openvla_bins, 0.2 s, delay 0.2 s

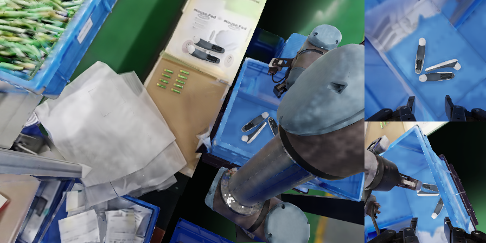R 553 -200 735, -34 50 80, 64 -49 59, 42. L 405 -118 873, 6 35 94, -88 47 -12, 48. Camera 903, -1 -27 -96

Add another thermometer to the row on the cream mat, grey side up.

128 128 128 128 128 128 123 144 153 162 127 130 135 139
